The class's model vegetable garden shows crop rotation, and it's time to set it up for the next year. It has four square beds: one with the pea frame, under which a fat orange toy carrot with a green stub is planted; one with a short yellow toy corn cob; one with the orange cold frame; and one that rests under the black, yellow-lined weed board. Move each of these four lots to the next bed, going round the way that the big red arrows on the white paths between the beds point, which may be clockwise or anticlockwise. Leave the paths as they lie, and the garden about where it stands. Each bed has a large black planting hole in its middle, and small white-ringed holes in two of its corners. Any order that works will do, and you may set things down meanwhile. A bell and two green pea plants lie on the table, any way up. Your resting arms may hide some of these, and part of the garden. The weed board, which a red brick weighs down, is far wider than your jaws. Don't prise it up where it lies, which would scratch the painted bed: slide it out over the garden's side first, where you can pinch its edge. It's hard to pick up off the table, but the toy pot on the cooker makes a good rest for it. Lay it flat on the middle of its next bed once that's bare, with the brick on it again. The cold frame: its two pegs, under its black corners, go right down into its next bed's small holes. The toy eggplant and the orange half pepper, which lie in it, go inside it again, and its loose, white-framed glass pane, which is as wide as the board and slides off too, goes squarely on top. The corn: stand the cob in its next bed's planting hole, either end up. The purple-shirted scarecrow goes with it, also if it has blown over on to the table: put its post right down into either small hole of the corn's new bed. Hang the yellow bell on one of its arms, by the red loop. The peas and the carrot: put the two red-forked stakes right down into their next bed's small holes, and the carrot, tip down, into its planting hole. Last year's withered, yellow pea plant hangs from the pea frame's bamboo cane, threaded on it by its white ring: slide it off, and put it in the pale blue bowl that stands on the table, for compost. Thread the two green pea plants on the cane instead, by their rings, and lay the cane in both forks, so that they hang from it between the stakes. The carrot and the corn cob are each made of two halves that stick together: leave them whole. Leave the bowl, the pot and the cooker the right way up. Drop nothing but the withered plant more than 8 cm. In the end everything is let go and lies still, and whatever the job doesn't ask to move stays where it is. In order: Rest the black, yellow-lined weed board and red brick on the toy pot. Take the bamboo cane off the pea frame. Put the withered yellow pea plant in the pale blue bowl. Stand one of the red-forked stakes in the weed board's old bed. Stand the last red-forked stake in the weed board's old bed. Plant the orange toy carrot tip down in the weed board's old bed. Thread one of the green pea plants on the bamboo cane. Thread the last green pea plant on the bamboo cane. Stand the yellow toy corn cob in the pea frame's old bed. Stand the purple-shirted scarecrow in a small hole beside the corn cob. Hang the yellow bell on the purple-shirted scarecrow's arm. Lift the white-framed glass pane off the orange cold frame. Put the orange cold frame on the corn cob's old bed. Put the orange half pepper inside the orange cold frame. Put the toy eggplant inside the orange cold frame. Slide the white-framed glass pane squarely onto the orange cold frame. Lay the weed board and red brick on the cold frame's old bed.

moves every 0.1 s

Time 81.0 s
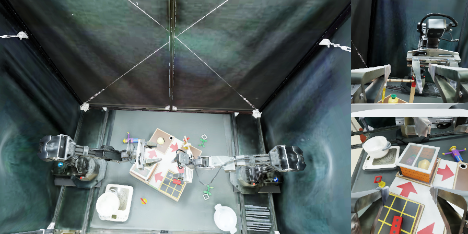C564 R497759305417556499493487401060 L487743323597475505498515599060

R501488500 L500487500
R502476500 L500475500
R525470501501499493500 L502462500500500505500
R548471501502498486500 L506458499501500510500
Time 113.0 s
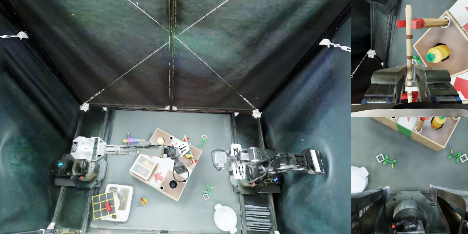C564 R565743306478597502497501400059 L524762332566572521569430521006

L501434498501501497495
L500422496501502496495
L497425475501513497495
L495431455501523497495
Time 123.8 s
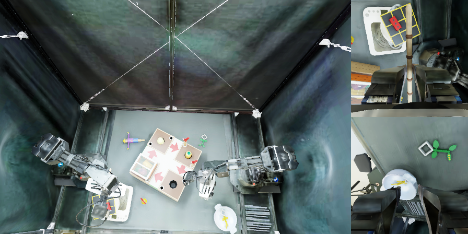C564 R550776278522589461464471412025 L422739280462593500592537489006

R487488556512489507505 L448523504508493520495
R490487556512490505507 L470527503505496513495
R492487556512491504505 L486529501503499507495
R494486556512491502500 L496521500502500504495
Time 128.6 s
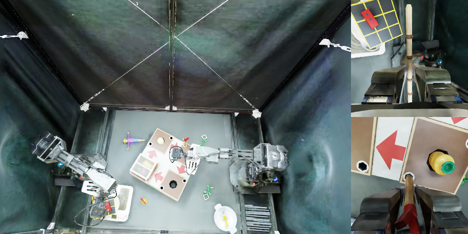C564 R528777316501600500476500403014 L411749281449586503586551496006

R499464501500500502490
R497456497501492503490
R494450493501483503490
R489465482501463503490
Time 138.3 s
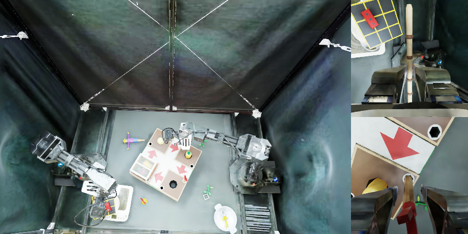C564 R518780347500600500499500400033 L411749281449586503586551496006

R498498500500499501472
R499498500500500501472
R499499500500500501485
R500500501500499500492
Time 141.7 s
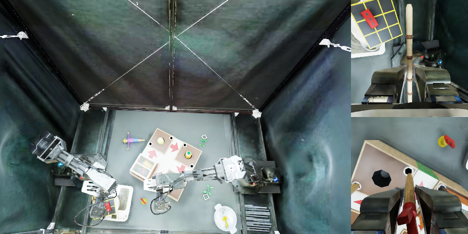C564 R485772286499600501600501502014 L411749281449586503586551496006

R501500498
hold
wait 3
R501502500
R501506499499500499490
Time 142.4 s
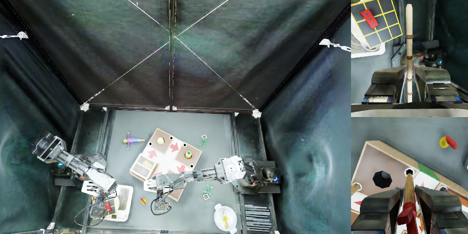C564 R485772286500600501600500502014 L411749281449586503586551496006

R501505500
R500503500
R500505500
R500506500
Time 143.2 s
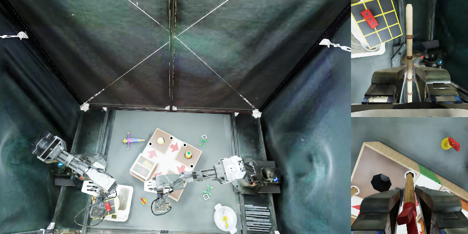C564 R486776286500600500600500502014 L411749281449586503586551496006

R500507501
R501509500
R501509501
R501510500
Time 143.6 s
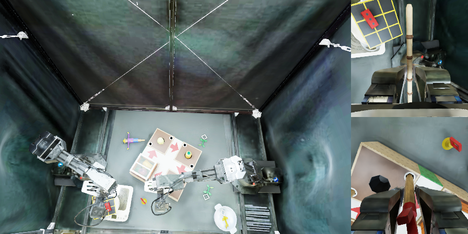C564 R485778286500600500600500502014 L411749281449586503586551496006

R501509500
R501508500
R500508501
R500510500
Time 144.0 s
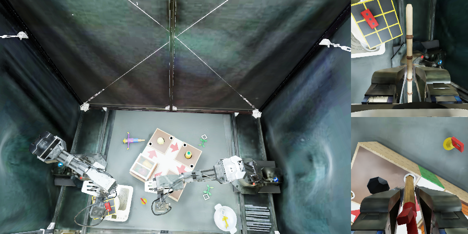C564 R485780286500600500600500502014 L411749281449586503586551496006

R500507500
R501506500
R500506501
R500506500
R501507499
R500506501
R500506501
R500506499
R500506501
R500506499
R500503500500500500516
R500499501500501500516
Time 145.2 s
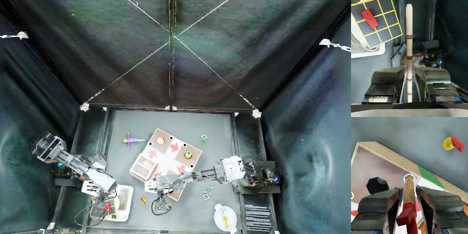C564 R485780286500600500600500502017 L411749281449586503586551496006

R500500500500500500512
hold
R500488501
R500478501
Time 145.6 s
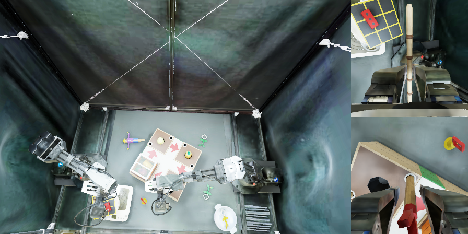C564 R486780286500600501600500502029 L411749281449586503586551496006

R499458500
R498442501
R506437513498515506511
R512438527496530511511
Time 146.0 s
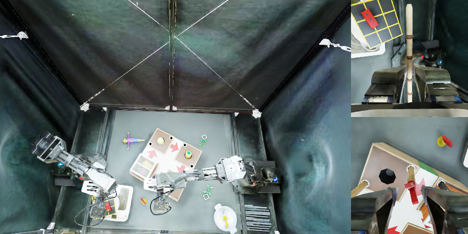C564 R487762287498600500600502493036 L411749281449586503586551496006

R518443543493545518519
R523450557492554522514
R526462559493559522511
R527472556493560520505
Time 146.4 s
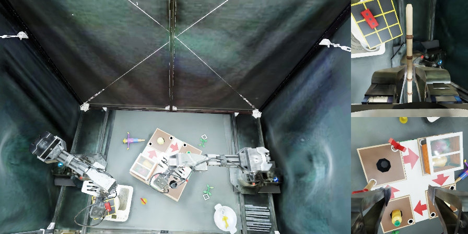C564 R495747304474597502570520431054 L411749281449586503586551496006

R529490549493561517500
R530504546492561514500
R531524540491562510500
R532537537490562507500
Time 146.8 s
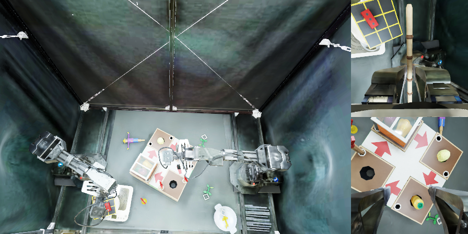C564 R507750318467593517496516401055 L411749281449586503586551496006

R532550531490561504500
R533558529489561502500
R530555525490554501500
R526548524491547501500
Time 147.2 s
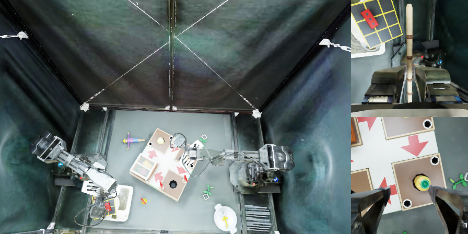C564 R517767325479595523435504424055 L411749281449586503586551496006

R519537518493535500500
R515529516495527500500
R509519510498515499500
R504511506499507499500
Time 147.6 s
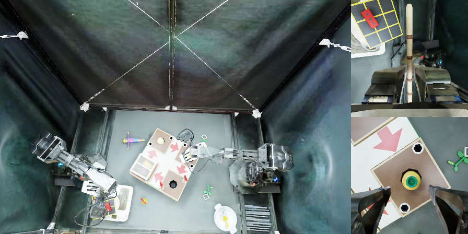C564 R523776329486596523413499451055 L411749281449586503586551496006

R501507505
R500506505
R500505505
R501505505
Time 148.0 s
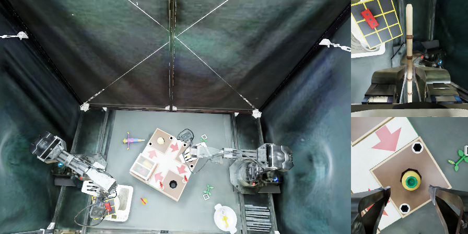C564 R523777329487597522412499452055 L411749281449586503586551496006

R500503504
R500501504
hold
hold
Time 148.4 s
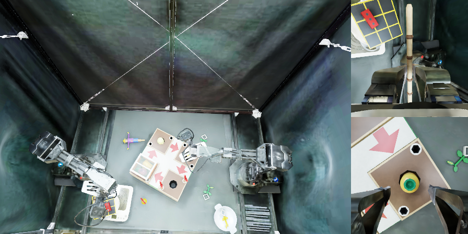C564 R523778330487597523412500453055 L411749281449586503586551496006

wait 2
R500512503
R500523506500501499500
R499528508
R498527506
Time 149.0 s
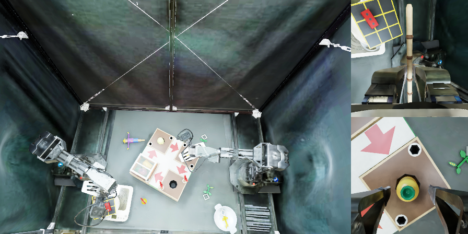C564 R523785332488597523411500454055 L411749281449586503586551496006

R497515503500499500500
R497503500
R498499499
hold
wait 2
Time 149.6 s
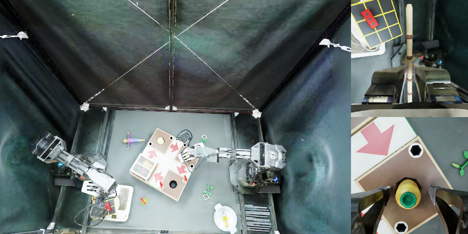C564 R523788332488597523411500454055 L411749281449586503586551496006

R499499499500499501469
R499499499500499501469
R499499499500499501481
R500499500500499500492
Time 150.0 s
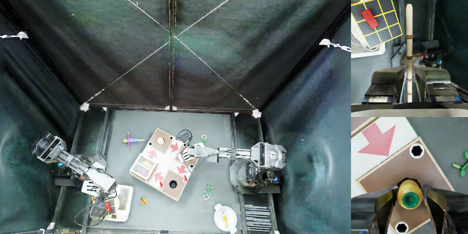C564 R522788332488597523412500453033 L411749281449586503586551496006

R500499500500500501493
R500500500500500500492
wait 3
R500489500
R500479500
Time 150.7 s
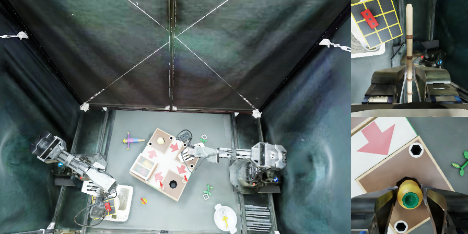C564 R523787332489597523412501453033 L411749281449586503586551496006

R498469500
R497463501
R496455497500497501490
R494447493500493501490
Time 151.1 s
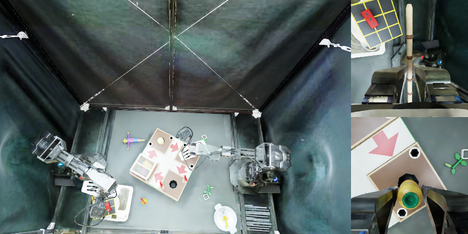C564 R523775332489597522413501451033 L411749281449586503586551496006

R481457469499472501490
R469471444499453502490
R462481427498441502490
R461485423497439501490
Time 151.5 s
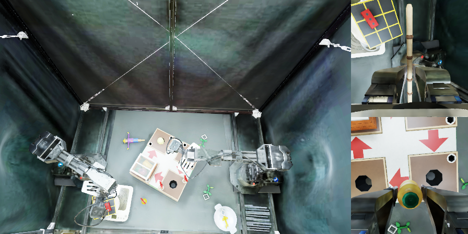C564 R513765314479597510455499411033 L411749281449586503586551496006

R461489426497440501490
R462492427497441501490
R472512446497459501490
R482532465498477501490
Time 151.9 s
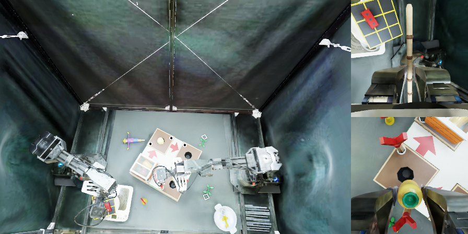C564 R502766293478597493517496401033 L411749281449586503586551496006

R490534484499491501490
R496532493499497500490
R499520496
R500510496
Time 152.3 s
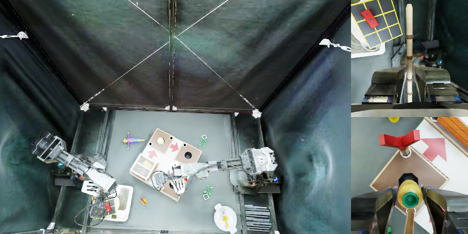C564 R500775291478597491521496402033 L411749281449586503586551496006

R500503496
R500502497
R500501497
R500501497
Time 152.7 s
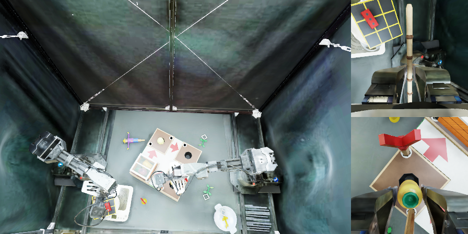C564 R500776291478597491521496402033 L411749281449586503586551496006

R500501497
R501501498
hold
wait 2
R501510499502500499490
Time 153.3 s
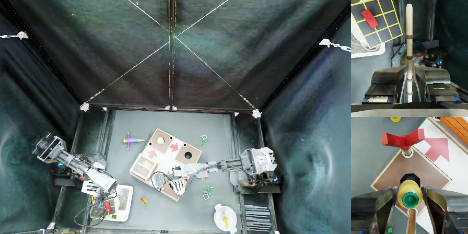C564 R500776290478597491522496402033 L411749281449586503586551496006

R502519497503499497490
R501524498503500497490
R501524499504501497490
R499521501504501498490
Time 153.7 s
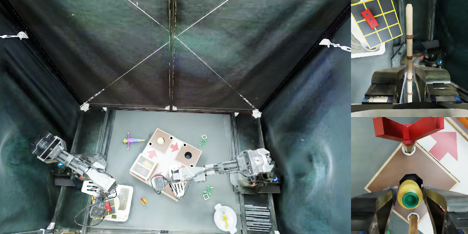C564 R501784290481598494523499403033 L411749281449586503586551496006

R498519502504501499490
R498511502
R499505502
hold
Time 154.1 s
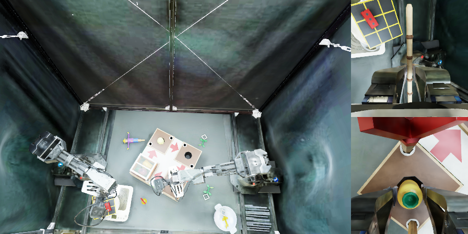C564 R500788290482598497523501403033 L411749281449586503586551496006

hold
hold
hold
hold
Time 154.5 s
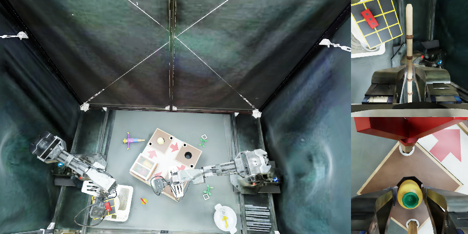C564 R500788290482598497522501402033 L411749281449586503586551496006

hold
R500499501500500500518
R500499499500499500518
R500499500500499500512
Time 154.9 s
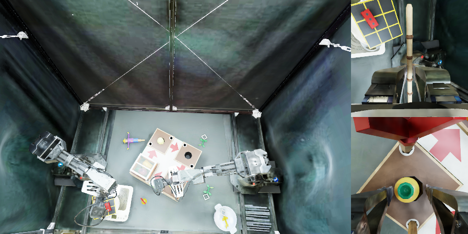C564 R500788290482598497522501402048 L411749281449586503586551496006

hold
R502489499
R504478501
R503455501
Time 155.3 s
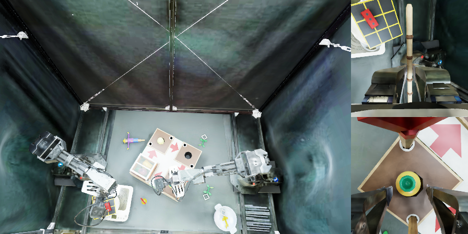C564 R502785290484599498522501402049 L411749281449586503586551496006

R501435500
R508423497502495500500
R517419495505490497500
R541440486512476488482
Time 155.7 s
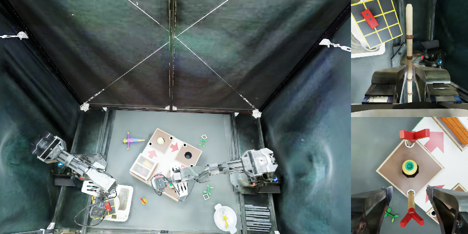C564 R506763290490599501530504405045 L411749281449586503586551496006

R562462479518465481482
R575481475521459477478
R579488475522457476487
R577506479522460476493
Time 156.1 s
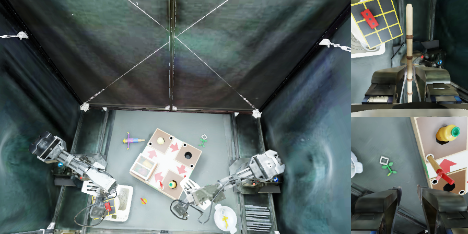C564 R531757281512596526574509433021 L411749281449586503586551496006

R573521480521462477500
R551545488515473483500
R531562494510483490500
R513574502505493495500
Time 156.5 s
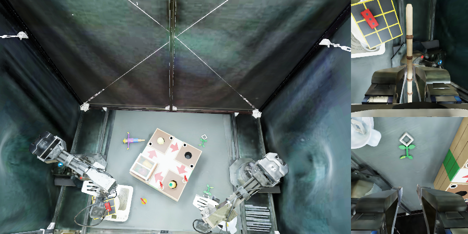C564 R547769275517588545592502460020 L411749281449586503586551496006

R506579504502497498500
R507571511
R508561518
R508544520
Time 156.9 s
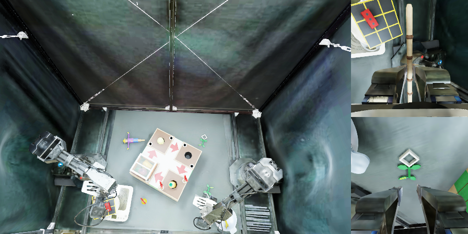C564 R550796279517587546593502463020 L411749281449586503586551496006

R507533518
R504518513
R503508508
R502503505
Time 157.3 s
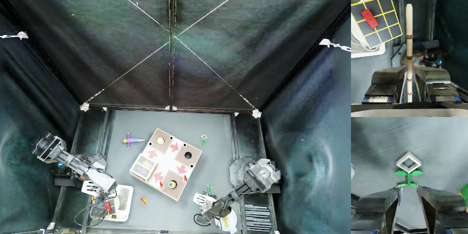C564 R551802282516587546593502463020 L411749281449586503586551496006

R502502504
R502502504
R502501504
R501501503
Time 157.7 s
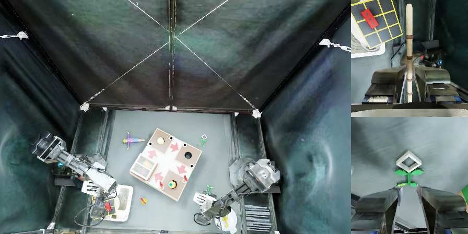C564 R551803282517587546593502462020 L411749281449586503586551496006

hold
hold
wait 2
R503508506500500499500
R505517512501501499500
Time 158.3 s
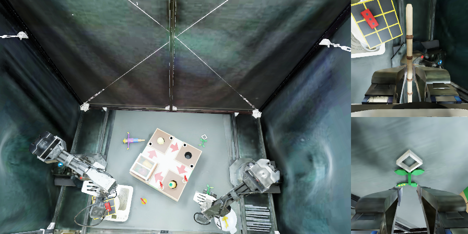C564 R552804284518587547593501462020 L411749281449586503586551496006

R506522514
R505521513
R502512506
R499504501500499500500
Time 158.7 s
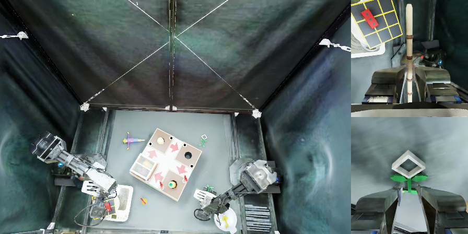C564 R553810287519586547592501461020 L411749281449586503586551496006

R499501498
hold
R499500498
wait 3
R500500499500499500480
R499500499500500500480
